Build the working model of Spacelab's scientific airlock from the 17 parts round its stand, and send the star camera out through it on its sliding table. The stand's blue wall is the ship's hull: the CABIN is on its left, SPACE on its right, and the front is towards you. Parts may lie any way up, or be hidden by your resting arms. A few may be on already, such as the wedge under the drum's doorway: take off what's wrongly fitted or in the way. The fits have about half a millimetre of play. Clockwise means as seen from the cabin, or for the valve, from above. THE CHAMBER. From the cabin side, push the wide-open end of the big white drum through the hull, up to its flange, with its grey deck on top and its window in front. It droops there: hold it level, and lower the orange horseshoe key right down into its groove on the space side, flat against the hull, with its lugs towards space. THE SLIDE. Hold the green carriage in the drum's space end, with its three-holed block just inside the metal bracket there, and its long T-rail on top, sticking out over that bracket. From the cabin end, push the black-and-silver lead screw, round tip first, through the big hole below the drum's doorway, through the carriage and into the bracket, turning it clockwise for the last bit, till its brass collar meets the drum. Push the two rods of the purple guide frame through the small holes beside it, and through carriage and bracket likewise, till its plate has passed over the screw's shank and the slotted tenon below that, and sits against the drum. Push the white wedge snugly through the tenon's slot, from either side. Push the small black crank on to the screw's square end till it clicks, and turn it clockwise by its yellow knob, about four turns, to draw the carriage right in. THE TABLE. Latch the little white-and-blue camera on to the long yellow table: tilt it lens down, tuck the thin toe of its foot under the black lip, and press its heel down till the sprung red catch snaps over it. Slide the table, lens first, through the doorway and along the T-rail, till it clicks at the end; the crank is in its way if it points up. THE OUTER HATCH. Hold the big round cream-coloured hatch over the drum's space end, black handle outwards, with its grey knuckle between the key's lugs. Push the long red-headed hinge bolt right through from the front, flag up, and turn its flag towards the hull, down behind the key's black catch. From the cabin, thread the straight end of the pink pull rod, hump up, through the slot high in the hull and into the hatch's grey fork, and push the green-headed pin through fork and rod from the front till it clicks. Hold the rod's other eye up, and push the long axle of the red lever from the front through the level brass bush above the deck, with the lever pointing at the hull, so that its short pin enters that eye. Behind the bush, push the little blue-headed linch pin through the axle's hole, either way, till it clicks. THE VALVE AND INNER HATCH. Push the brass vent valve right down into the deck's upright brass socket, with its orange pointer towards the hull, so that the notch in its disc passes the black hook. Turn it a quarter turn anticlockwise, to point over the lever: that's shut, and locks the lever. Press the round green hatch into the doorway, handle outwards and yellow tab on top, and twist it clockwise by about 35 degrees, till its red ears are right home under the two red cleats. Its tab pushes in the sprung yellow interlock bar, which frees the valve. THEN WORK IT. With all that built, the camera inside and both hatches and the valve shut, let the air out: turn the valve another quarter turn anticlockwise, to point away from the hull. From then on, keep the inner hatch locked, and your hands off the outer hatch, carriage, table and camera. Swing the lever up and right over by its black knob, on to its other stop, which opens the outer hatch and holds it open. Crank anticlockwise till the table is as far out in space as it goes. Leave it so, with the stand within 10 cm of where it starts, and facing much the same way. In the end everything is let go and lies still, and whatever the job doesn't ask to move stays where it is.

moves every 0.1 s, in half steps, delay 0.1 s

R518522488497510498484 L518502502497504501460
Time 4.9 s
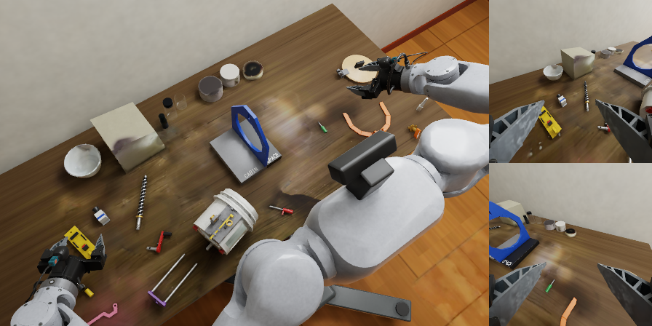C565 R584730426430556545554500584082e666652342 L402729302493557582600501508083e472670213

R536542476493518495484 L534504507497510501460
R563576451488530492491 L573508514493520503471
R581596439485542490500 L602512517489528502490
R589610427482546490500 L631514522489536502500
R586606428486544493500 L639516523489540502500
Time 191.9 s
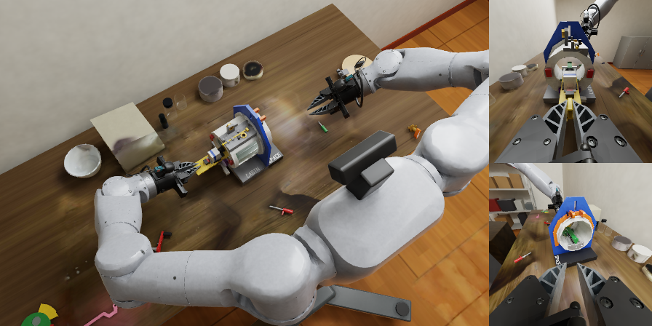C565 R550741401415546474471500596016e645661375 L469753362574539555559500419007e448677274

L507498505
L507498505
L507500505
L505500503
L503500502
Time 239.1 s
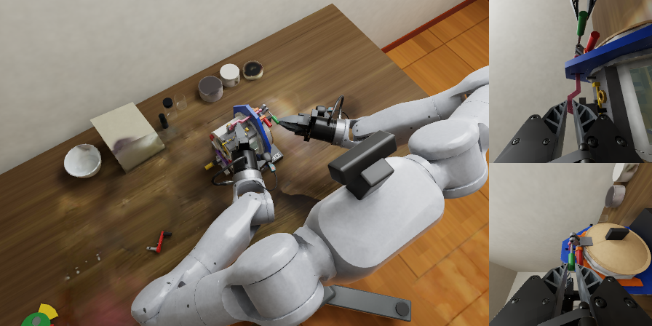C565 R525729386402501519501600499010e644675373 L496723382483503599499600497008e462702257

L505500503
L502500501
Le505504493
hold
hold
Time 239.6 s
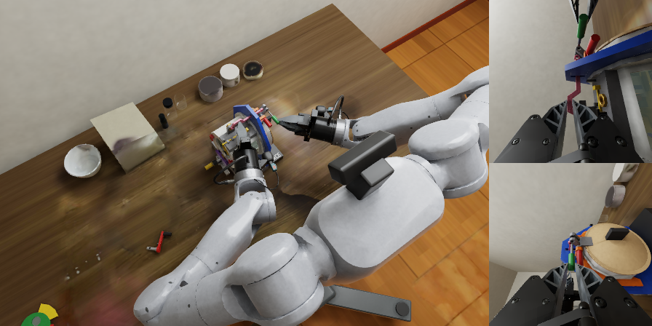C565 R525729386402501519501600499010e644675373 L497723382483502599499600497008e463703258

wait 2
R499502502 L502500501
R498502503500498500491 L503500502500502500493
R498502503 L504502505
L507504507
L507502505e515514496
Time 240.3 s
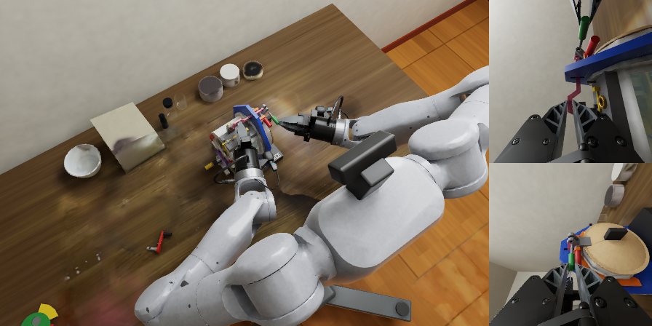C565 R525729386402501519501600499010e644675373 L498724383484503599499600497008e464704258

L507502505e517516492
L507504505
L508502506
L507502505
L505502503
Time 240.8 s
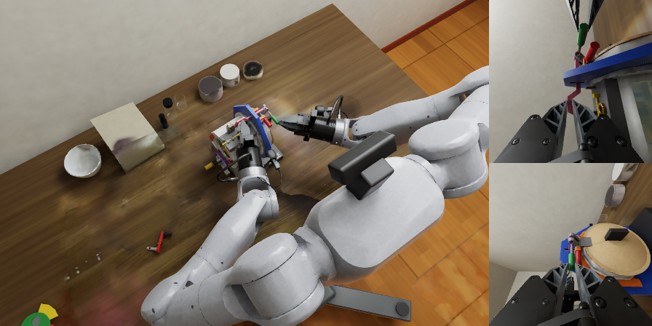C565 R525729387402501518501600499010e644675373 L499724384484502599499600497008e466706258

L503502502e513512495
Le513510492
hold
hold
hold
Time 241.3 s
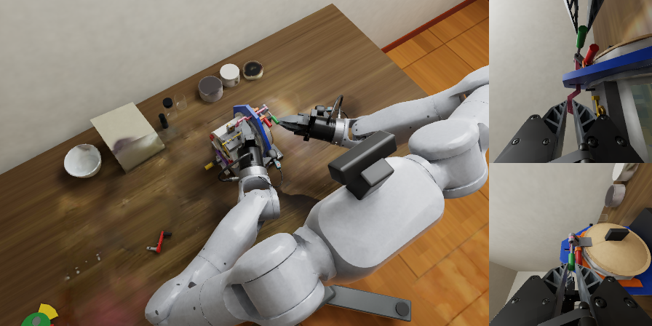C565 R525729387402501518501600499010e644675373 L500724385484503599499600497008e468707257

hold
R501500503503500499491
R499502504
R498502506
R497500505
R497498505
R497500505
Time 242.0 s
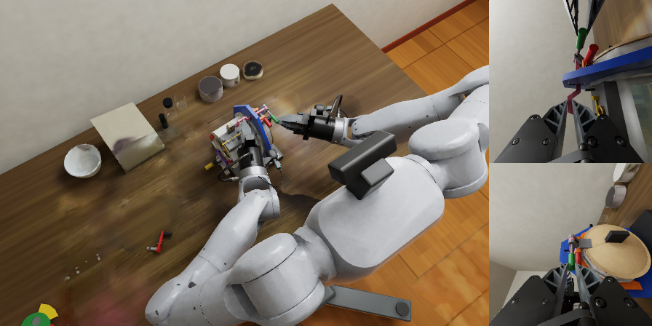C565 R524729387402501518501600501010e643675374 L500724385484503599499600497008e468707257

R495500507
R494500508
R496500509
R496500509
R495500507
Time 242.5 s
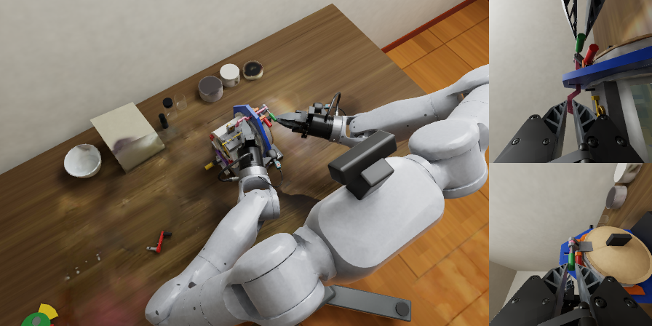C565 R523729389402501518501600501010e643676374 L500724385484503599499600497008e468707257

R495500507
R494500508
R494500508
R494500508
R495500507
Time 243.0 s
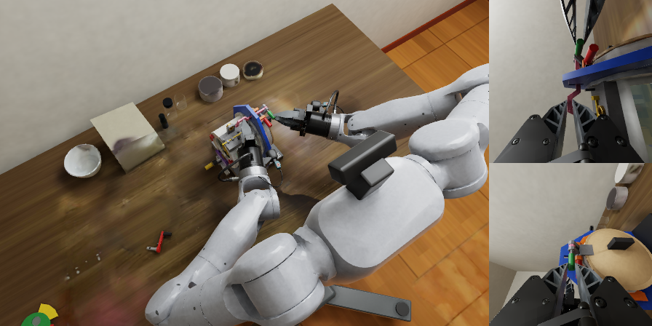C565 R522729391402501518501600501010e642676374 L500724385484503599499600497008e468707257

R495500507
R496500509
R497500508
R498500506
R499500504
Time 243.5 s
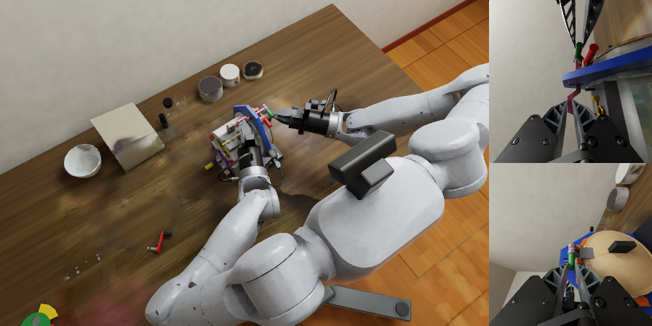C565 R521729392402501518501600501010e641677375 L500724385484503599499600497008e468707257

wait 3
R499500504
R498500506
R498500506
R500500500
hold
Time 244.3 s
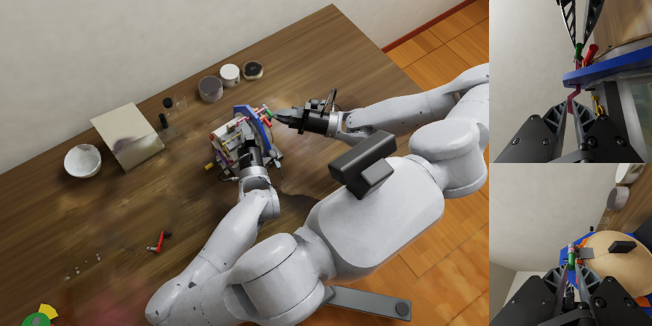C565 R521729392402501518501600500010e641677375 L500724385484503599498600497008e468707257

hold
hold
hold
R500500500500500500514 L500500500500500500514
R500500500500500500506 L500500500500500500508
L500500500500500500505
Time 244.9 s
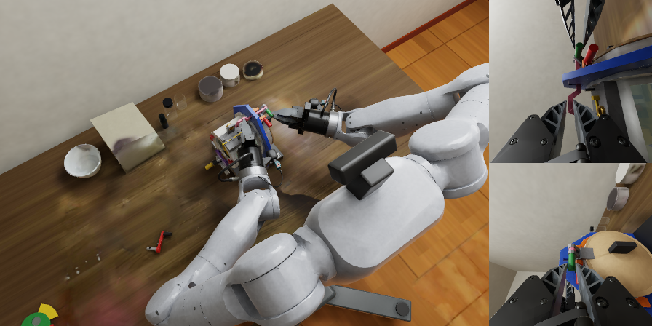C565 R521729392402501518501600500018e641677375 L500724385484503599498600497017e468707257

hold
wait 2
R506502499 L501500496
R511500498 L501500488
R522500496 L504498473
R532502493501498498500 L505498465
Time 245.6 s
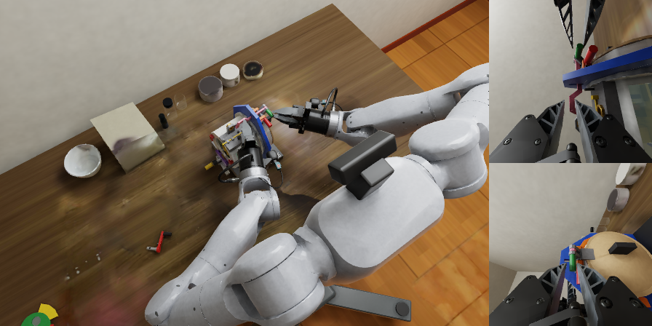C565 R522729392402500518500600501016e642675374 L500724382484502599499600497016e467706255

R534506497511486488508 L503498456497502501500
R533504501520478482508 L501496452496504502500e496480453
R528498519537466477505 L480506438483514510516e468434434
R520496524549454471500 L460520424469524517516
R511486537560450473500 L426538413461538532509
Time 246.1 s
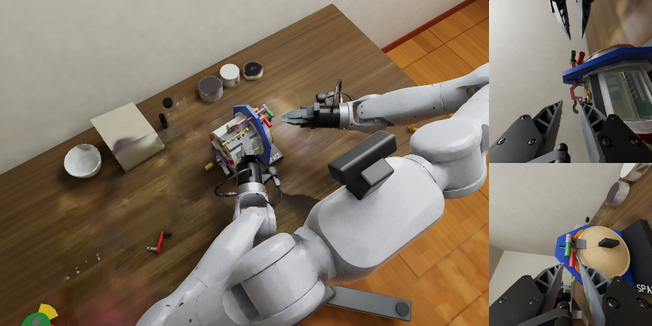C565 R529731391402518492515595526023e645669374 L499726368495514599492599486031e463693243

R503478538565448479500 L408552408458548537500
R500474536566448482500 L386566412461550543500
R495472528567446483500 L382572421467552545500
R496470524567446483500 L376574427472552548500
R495470518567448483500 L376572430473552550500
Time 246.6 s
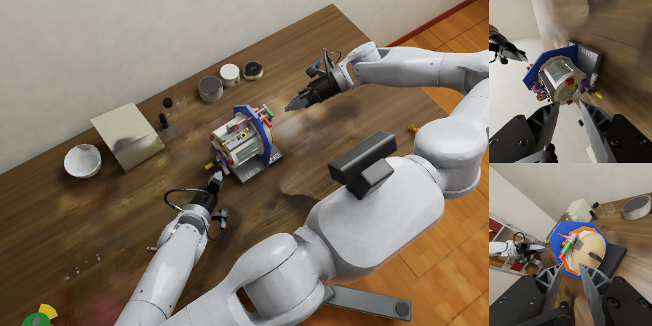C565 R531728397421550466503559581023e641665378 L477744346531550581446579472031e455665232

R493472514567446480500 L379568429471552553500
R492472509565444476500 L382562428470554555500
R488472506560444473500 L391560425468554553500
R487474505556442471500 L396560421467552552500
R483478503548446470500 L412562423467548545500
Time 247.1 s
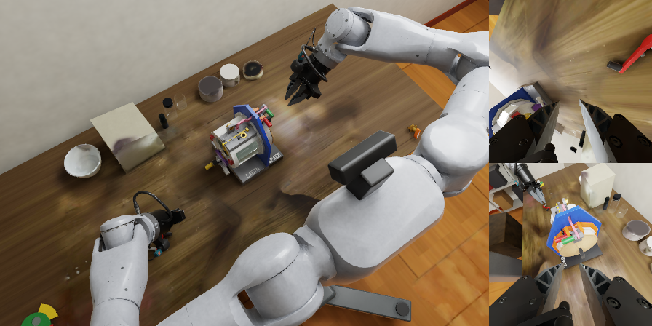C565 R532725400455585473464511593023e631660385 L449762324530586541407536495031e454665234

R482478502540450469500 L422564427466542539500
R486484503527464478500 L450550446473528525500
R487488501517478485500 L470532470483518515500
R496496502508490491500 L486514485493508507500e494498513
L497504498e495492507
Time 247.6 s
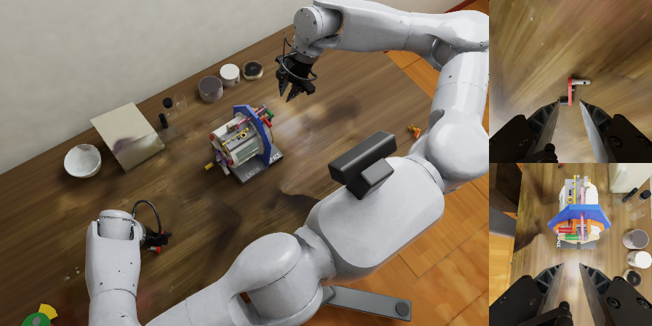C565 R529722400478596483440500580023e619654391 L437773311518597516402516513031e453669238

L496498499
L496498502
hold
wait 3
L500502500500500500493
L502504501500500500493
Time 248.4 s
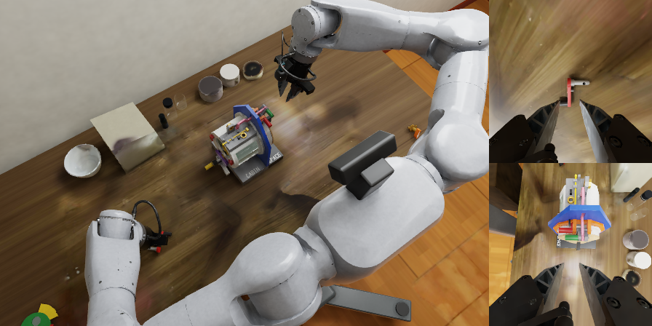C565 R529722400478596483440500580023e618654391 L436773311517597517402515513029e452669239

L503510502
L505514503
L507518505
L507520505
L507522505
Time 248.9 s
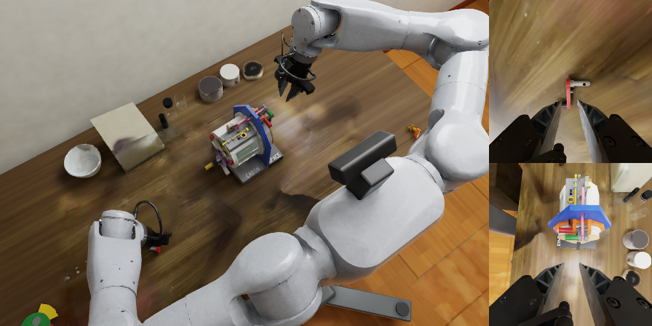C565 R529722400478596483440500580023e618654391 L437776312517597517402515513025e452670240

L507522505
L507520505501500503500
L507518505
L508512503
L505508503
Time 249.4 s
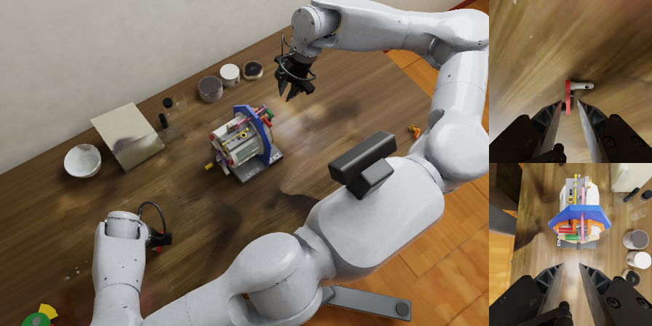C565 R529722400478596483440500580023e618654391 L438780313516597517402513513025e452672241

L502506501500500500475
L503504499500500500475
L503502499500500500488
L503502499498500499495
L503502499498500499495
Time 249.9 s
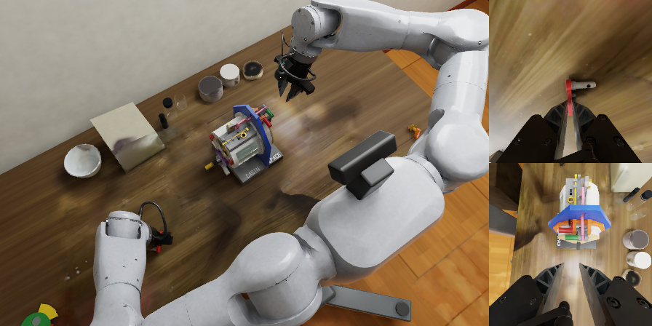C565 R529722400478596483440500580023e618654391 L438781314515597517402513512006e452673242

L503502499500500500495
L503498499
L503494499
L503486499
L500480500
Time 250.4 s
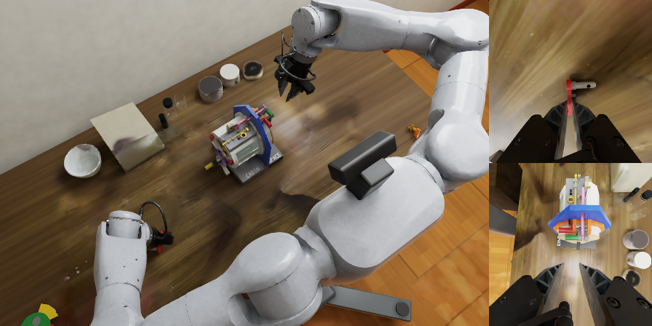C565 R529722400478596483440500580023e618654391 L438780313516597517402514512006e452673241

L499484502
L498492503
L499498502
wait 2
L519484515499506502495
L541468528499512504495
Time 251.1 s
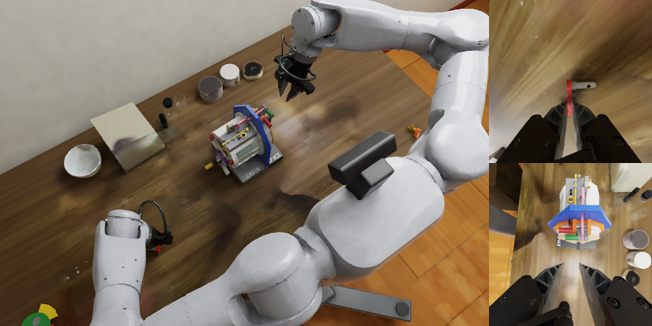C565 R529722400478596483440500580023e618654391 L439778313515598515402513513006e452672241

L572444557503524507495
L591430569503530509495
L600420588503532509495
L599418590503534509495
L595414594504536508495e463430600
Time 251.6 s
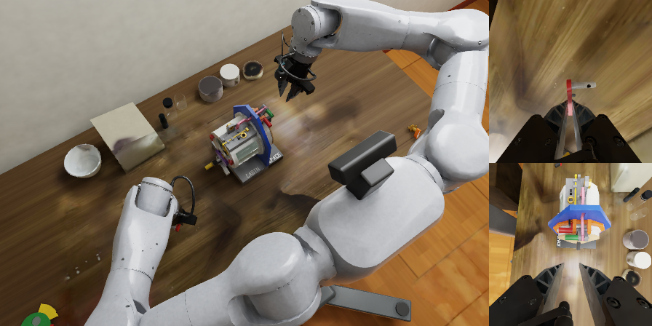C565 R529722400478596483440500580023e618654391 L461762330512598513407507536006e450668250

L583410591502538511495
L584400589500544514495e478370645
L594394586499548516495e498364651
L596404583499548516495e521384646
L600422581502544511495
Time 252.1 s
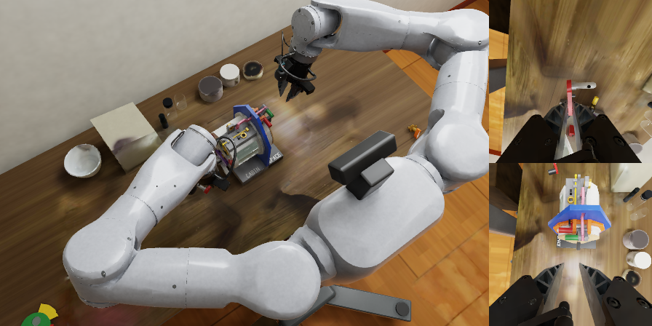C565 R529722400478596483440500580023e618654391 L485740351509599509424501565006e448648279

L602448585501536506495
L603460597501532503495e573434635
L579474590501526503495e582432617
L545484582501520506495
L513494552499508504495
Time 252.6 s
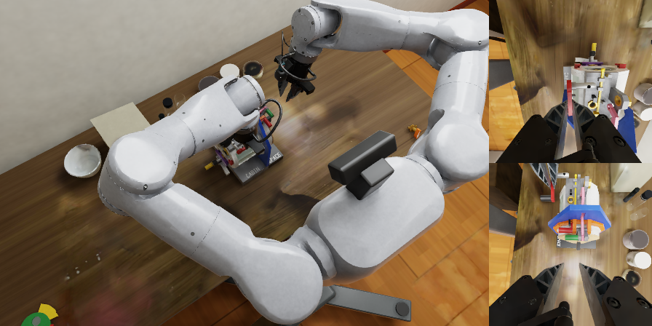C565 R529722400478596483440500580023e618654391 L507731372510599506443501582006e460633305

L493498532e533472525
L491500513e520474509
L492500504
hold
hold
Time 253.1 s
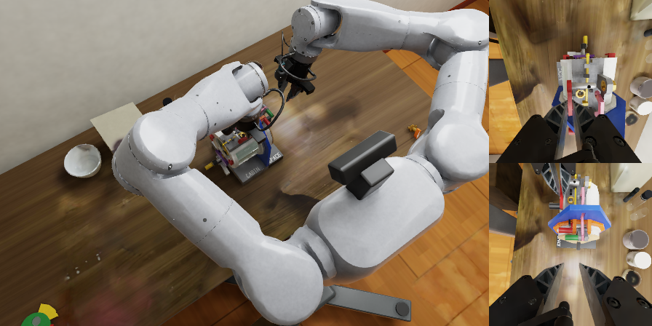C565 R529722400478596483440500580023e618654391 L506731376508599506444500583006e467629312

hold
L498500503498498503495
L494500508494496508495
L495500511495498507495e535474519
L495500511e533470513
L487498508
L491498506
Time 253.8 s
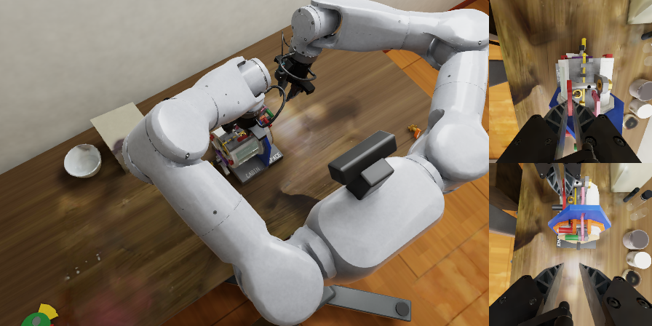C565 R529722400478596483440500580023e618654391 L505731377505600503443500582006e472625315

L495500507
L494500508e523480506
L493500510e526476508
L488498511
L492498509
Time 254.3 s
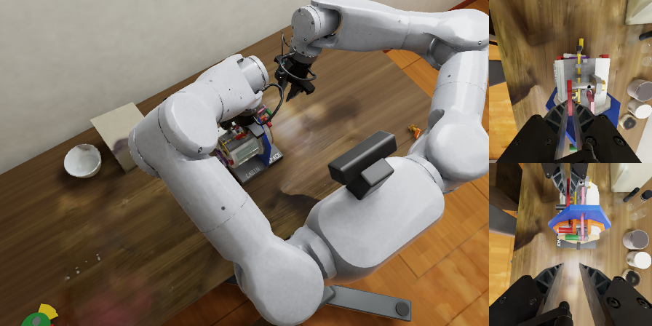C565 R529722400478596483440500580023e618654391 L504731379505600503443500582006e476623316

L493500507
L493500507e514488505
L494500505e517486504
L496500502
hold
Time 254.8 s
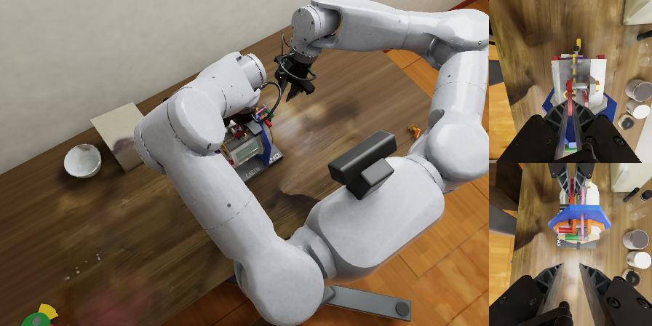C565 R529722400478596483440500580023e618654391 L503731380505600503443500582006e478622317

hold
hold
L499500502500500500514
L500500500500500500508
hold
hold
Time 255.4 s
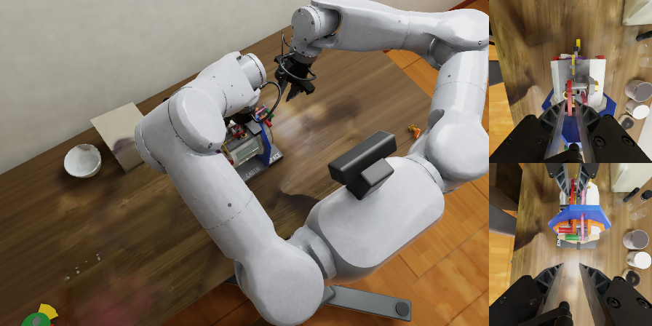C565 R529722400478596483440500580023e618654391 L503731380504600504443500582014e478621317

hold
hold
L500494500
L500488500
L498478499
L497470498501496498500
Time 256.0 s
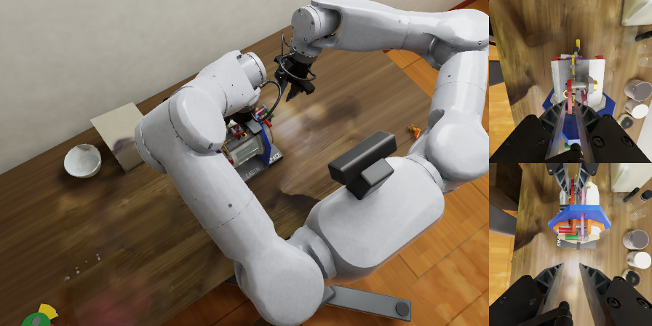C565 R529722400478596483440500580023e618654391 L503729380505600503443500582014e478620316

L495468497500480493514
L495472494500466490514e495480479
L491482492497446483508e489486478
L485490487492430480500
Re500488500 L483496486487422477500
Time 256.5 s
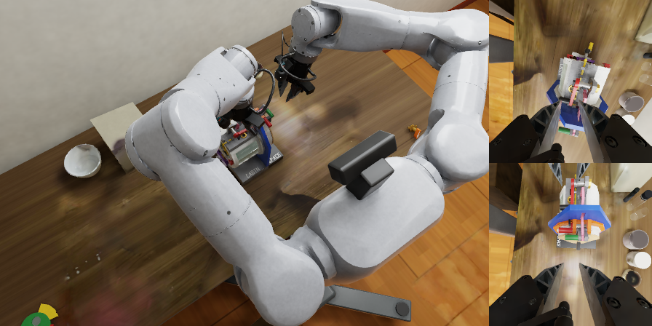C565 R529722400478596483440500580023e618653391 L502723379516599505416511553027e476617311

Re500486500 L489498488484420474500
L488500489478420475500e517482500
L486498493474422477500e532476510
L480498498471422482500
L483498496468424480500
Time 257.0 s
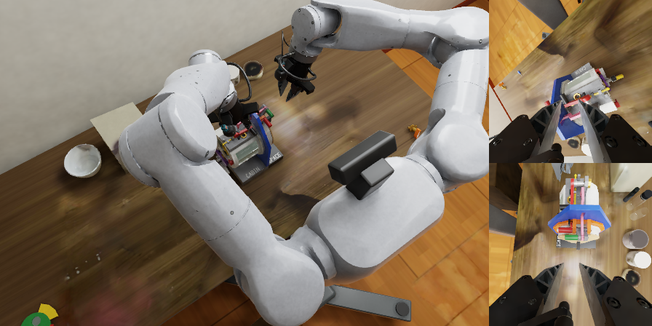C565 R529722400478596484440500580023e618652391 L502722376537593504410537478027e477615311

L483498496465426483500
L483498496462426484500
L483500493460424484500e535502527
L481500492457422485500e510508514
R487494487 L487498491455416481500
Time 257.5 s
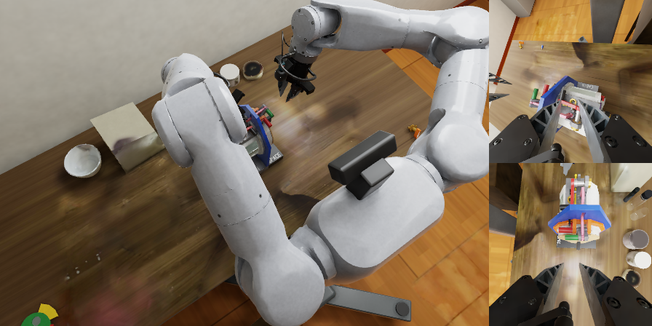C565 R529722400478596483440500580023e616651391 L499721375550587504452531418027e485613315

R475488473 L489500488451412479500
R437476457e449478511 L489500485450410478500e453512477
R405468447e418472514 L488498482453414477500e442510468
R390484451 L494498484461422476500
R390506456501496503500 L494500484463424477500
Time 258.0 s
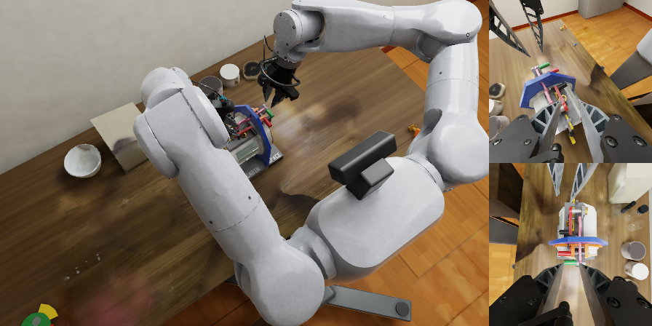C565 R512717391478596484441500581023e606649393 L497720373560579513528495404027e478615312

R424524465 L490504483464424478500
R458532473497498501500 L489504485464424478500
R484520489 L490506486467424475500
R496508495 L491506489470424472500e461500451
Re498486499 L492508490472424471500e456504448
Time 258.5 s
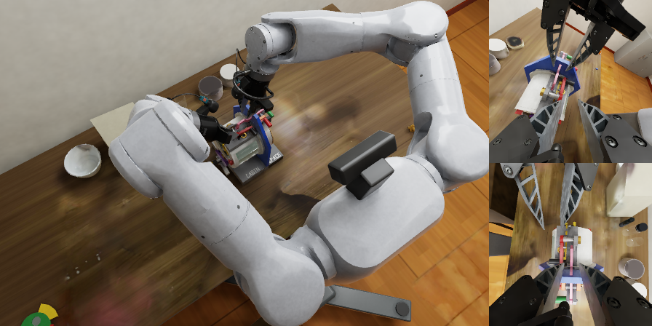C565 R501721386477596483440500580023e594651394 L494722370561572533577458452027e471614303

Re498484499 L496504495474424467500
L499506497476426464500
L499510497477426463500
L499512497482432463500
L501512498485440465500e457530446
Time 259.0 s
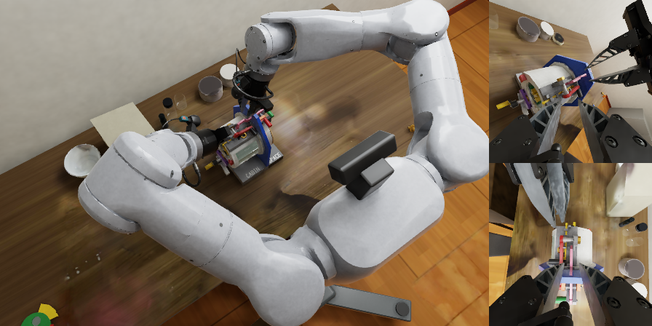C565 R501721386477596483440500580023e594650393 L493723371551564558568429518027e462617292

L500510500490458476500e459534450
L504502501497474483500
Re498486499 L503500502498488492500
Re498486499 Le491510489
Le492508490
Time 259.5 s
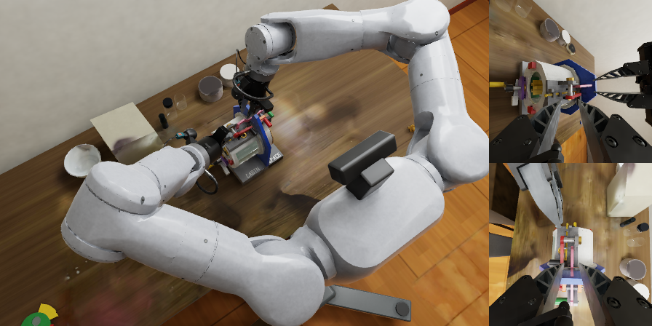C565 R501721386477596482440500580023e593649393 L493725371545561565553423536027e457621285

hold
hold
hold
L500502500
L501502503
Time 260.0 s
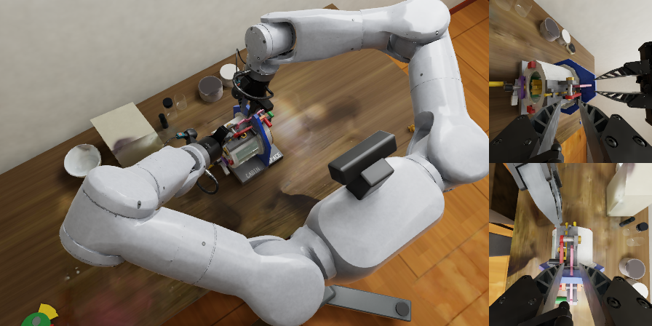C565 R501721386477596482440500580023e593648393 L493725371545561566552423536027e455623284

L504506508e483524486
L506510512502500501500e480530484
L508508513
L508510513
L508512513501500503500
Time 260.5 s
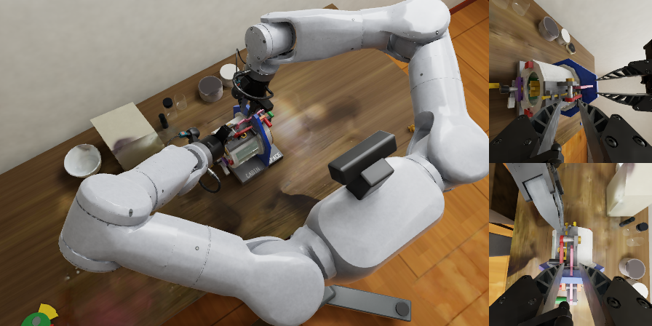C565 R501721386477596482440500580023e593648393 L495727373545560566553423535027e453627283

L508512513e486530495
L509512511e482534490
L508508513503498499500
L506506509
L504506505
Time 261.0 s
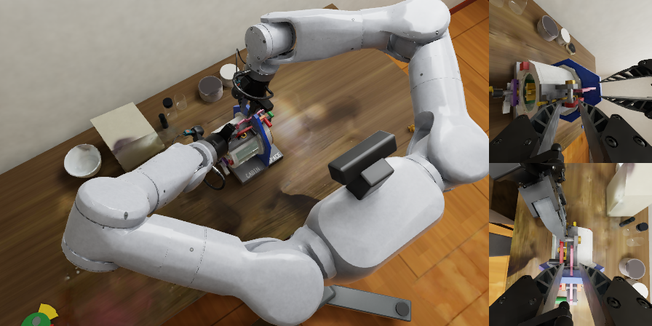C565 R501721386477596482440500580023e593648393 L497730376544561566554423535027e451632284

L501502503502500501473e491516492
L501500503500500500473e491516489
L499500502501500498483
L499500502500500500483
L500500500500500500483
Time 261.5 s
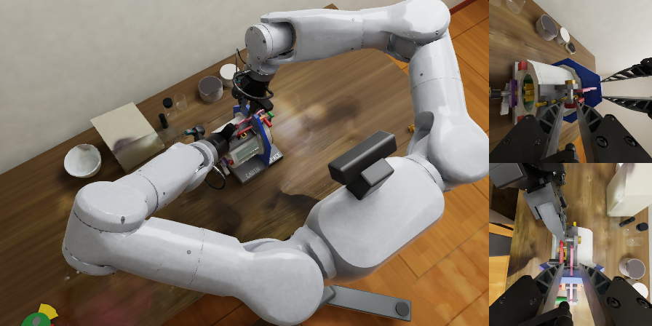C565 R501721386477596482440500580023e593648393 L497730376544561566555423534017e450634283

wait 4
R498502499500500500495
R498506499500500500495
R497512498499500502495
R498518496499500502495
R499520494
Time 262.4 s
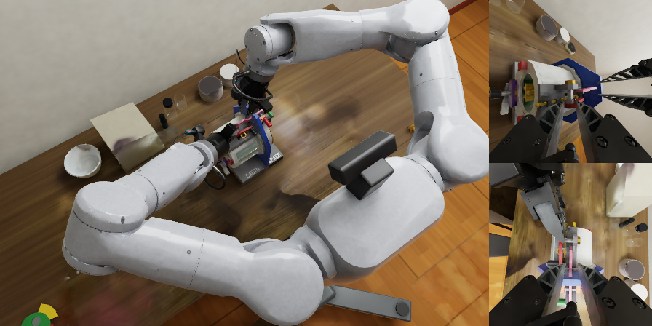C565 R501723386476595483440499580016e593648393 L497730376544561566555423534017e450634283

R497520493e493498500
R495520494e491496499
R497518498
R497512498
R499510497
